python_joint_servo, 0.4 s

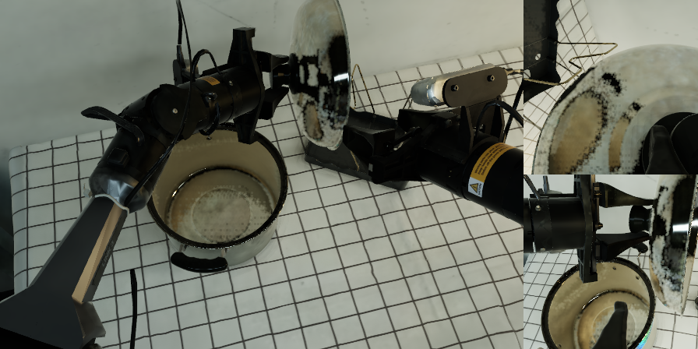R joints 39 60 -64 -18 40 37, 294 -142 365, 80 34 -49, 24 -94 -27, 73. L joints -28 111 -102 -45 32 -62, 453 -69 290, 51 -73 -45, 56 -11 82, 36. Camera 25 59 816, 47 -12 -87, -24 -97 0
right.servo_j([0.689, 1.042, -1.118, -0.307, 0.690, 0.649])
right.gripper.move(0.073)
left.servo_j([-0.483, 1.945, -1.789, -0.788, 0.562, -1.076])
left.gripper.move(0.036)

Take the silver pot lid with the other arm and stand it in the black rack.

right.servo_j([0.693, 1.047, -1.120, -0.310, 0.682, 0.644])
right.gripper.move(0.071)
left.servo_j([-0.495, 1.941, -1.786, -0.786, 0.579, -1.096])
left.gripper.move(0.000)
